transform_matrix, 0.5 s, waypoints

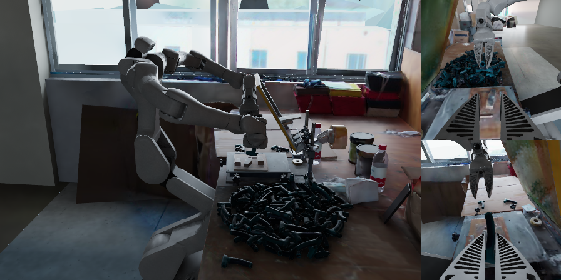R 224 -28 158, -1 85 -53, 100 -2 -5, 18. L 196 147 178, 2 -87 -49, -100 -1 -4, 44. Base. Camera 200 -1748 809, -10 93 -34, 99 10 0
right matrix: 0.057 0.998 -0.007 0.224 0.526 -0.024 0.850 -0.028 0.849 -0.052 -0.526 0.158; gripper: 0.018
left matrix: -0.029 -0.999 0.023 0.196 -0.492 -0.006 -0.870 0.147 0.870 -0.036 -0.492 0.178; gripper: 0.044
base: 0.000 0.000 0.000

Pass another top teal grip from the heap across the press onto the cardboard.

right matrix: 0.082 0.997 0.004 0.206 0.270 -0.026 0.962 0.000 0.959 -0.078 -0.272 0.160; gripper: 0.004
left matrix: -0.075 -0.997 0.024 0.199 -0.227 -0.007 -0.974 0.086 0.971 -0.078 -0.226 0.191; gripper: 0.045
